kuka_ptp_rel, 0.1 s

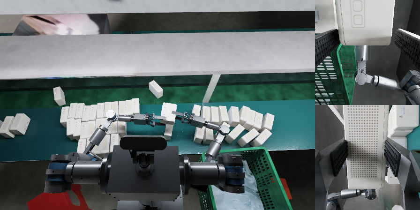R joints 110 -90 -55 -74 78 105 1, 454 -160 230, 31 95 -1, -1 0 -100, 46. L joints -103 -93 120 -89 -87 63 -14, 400 -104 232, -6 -100 -1, 0 -1 100, 79. Camera -185 -38 1352, 54 -1 -84, 1 -100 2

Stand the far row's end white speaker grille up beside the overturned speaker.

R: PTP_REL {A1 0.27, A2 0.90, A3 -0.54, A4 -1.96, A5 -0.87, A6 0.31, A7 1.61}
R: GRIP(0.5)
L: PTP_REL {A1 0.10, A2 0.44, A3 -0.36, A4 -0.36, A5 -0.45, A6 0.39, A7 0.57}
L: GRIP(93.2)
